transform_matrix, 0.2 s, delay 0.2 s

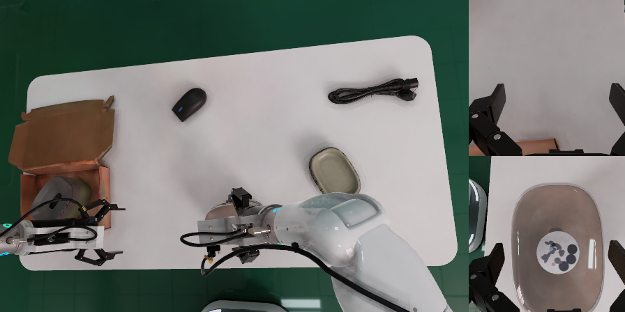R 400 -74 132, -7 45 -89, 99 15 0, 103. L 374 217 79, 0 -44 -90, -100 0 0, 103. Camera 456 -200 894, 13 16 -98, 2 -99 -16
right matrix: -0.134 0.989 -0.066 0.400 0.880 0.149 0.452 -0.074 0.457 0.003 -0.890 0.132; gripper: 0.103
left matrix: 0.005 -1.000 -0.002 0.374 -0.899 -0.004 -0.439 0.217 0.439 0.004 -0.899 0.079; gripper: 0.103

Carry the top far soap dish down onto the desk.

right matrix: -0.136 0.988 -0.067 0.399 0.879 0.152 0.451 -0.074 0.456 0.002 -0.890 0.111
left matrix: 0.005 -1.000 -0.002 0.374 -0.899 -0.004 -0.438 0.217 0.438 0.004 -0.899 0.079
